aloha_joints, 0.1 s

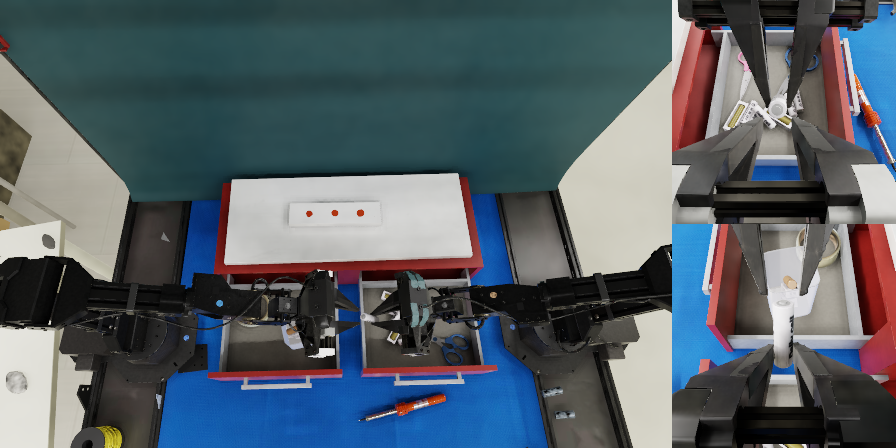R joints 0 -16 40 1 11 -1, -2 -48 209, 0 82 -57, 100 0 1, 12. L joints 0 -8 29 0 10 0, -3 -5 235, 1 -85 -52, -100 -1 0, 20. Camera -158 30 1012, 41 0 -91, -2 -100 0
[-0.005, -0.140, 0.512, 0.002, 0.179, -0.008, 0.32, 0.005, -0.272, 0.695, 0.016, 0.185, -0.018, 0.20]

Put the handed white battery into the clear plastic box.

[-0.005, -0.131, 0.504, 0.000, 0.178, -0.006, 0.40, 0.005, -0.272, 0.694, 0.015, 0.185, -0.016, 0.10]
